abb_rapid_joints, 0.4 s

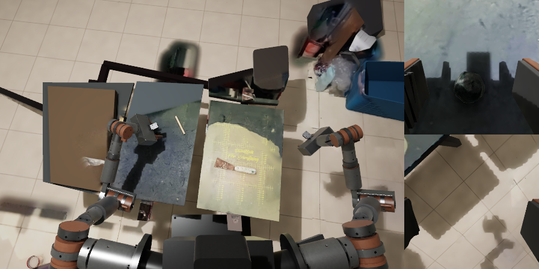R joints -80 52 103 -119 42 114 -20, 454 -456 118, 27 0 -96, 62 -77 17, 72. L joints -108 -88 95 -100 -28 94 41, 533 272 62, 21 -48 -85, -92 -40 0, 56. Camera 79 33 1346, 32 1 -95, -1 -100 -1
T_ROB_R: MoveAbsJ [-80.4,51.7,103.1,-118.6,41.6,114.4,-19.6], vmax, fine, tool0;
T_ROB_R: g_MoveTo 71.8;
T_ROB_L: MoveAbsJ [-108.2,-88.2,95.3,-99.8,-28.4,94.2,41.1], vmax, fine, tool0;
T_ROB_L: g_MoveTo 56.5;

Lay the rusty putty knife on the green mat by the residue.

T_ROB_L: MoveAbsJ [-108.8,-88.1,95.3,-101.4,-28.5,95.9,40.0], vmax, fine, tool0;
T_ROB_L: g_MoveTo 56.4;
